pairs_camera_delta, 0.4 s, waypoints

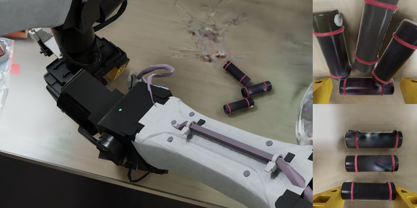R -28 71 709, 2 17 99, 98 20 -6, 50. L -109 -27 758, 5 49 87, 70 -63 32, 74. Camera 703, 4 -40 -92

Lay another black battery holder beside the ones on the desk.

R: position x=+4 y=+2 z=+4 rotation rx=-0.3 ry=+0.4 rz=+0.0 grip=-10 | L: position x=+0 y=+0 z=+1 grip=-1
